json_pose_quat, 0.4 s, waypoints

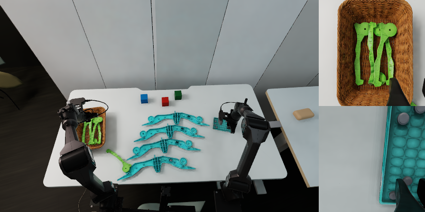R 381 -422 24, 1 0 -100, 97 -26 1, 20. L 371 437 233, 35 4 -93, 10 -99 0, 31. Camera -147 49 1095, 56 -2 -83, -6 -100 -2
{"right": {"position": [0.381, -0.422, 0.024], "rotation": [0.003, 0.793, 0.609, 0.002], "gripper": 0.020}, "left": {"position": [0.371, 0.437, 0.233], "rotation": [0.012, -0.982, -0.050, -0.181], "gripper": 0.031}}

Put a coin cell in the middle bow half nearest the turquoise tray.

{"right": {"position": [0.379, -0.421, 0.019], "rotation": [0.004, 0.792, 0.610, -0.002]}, "left": {"gripper": 0.032}}
